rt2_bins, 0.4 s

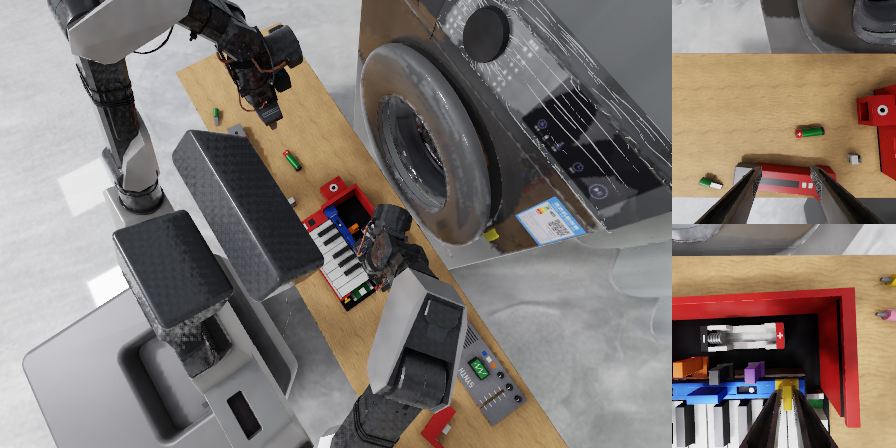R 296 -85 396, 0 1 -100, -3 -100 -1, 6. L 284 325 490, 1 0 -100, -6 -100 0, 40. Camera 186 -105 1167, 13 19 -97, 83 -56 0

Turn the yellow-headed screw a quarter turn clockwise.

0 128 127 128 128 129 128 205 128 128 128 128 128 128 138
